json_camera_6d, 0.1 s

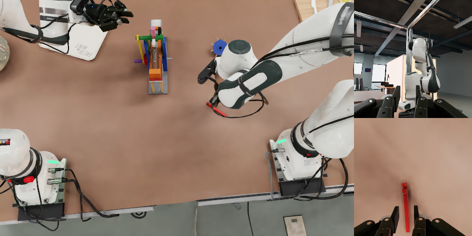R 173 -69 1113, -6 43 90, 63 -69 37, 28. L -173 -352 904, 85 25 -46, -42 86 -30, 28. Camera 1088, -1 -33 -94
{"right": {"position": [0.173, -0.069, 1.113], "rotation": [-0.778, -0.588, 0.223, 0.625, -0.686, 0.371], "gripper": 0.028}, "left": {"position": [-0.173, -0.352, 0.904], "rotation": [-0.322, -0.447, -0.834, -0.418, 0.858, -0.298], "gripper": 0.028}}

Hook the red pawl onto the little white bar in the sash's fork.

{"right": {"position": [0.163, -0.063, 1.132], "rotation": [-0.799, -0.562, 0.216, 0.598, -0.701, 0.390], "gripper": 0.027}, "left": {"position": [-0.173, -0.353, 0.904], "rotation": [-0.323, -0.448, -0.834, -0.418, 0.858, -0.299], "gripper": 0.028}}
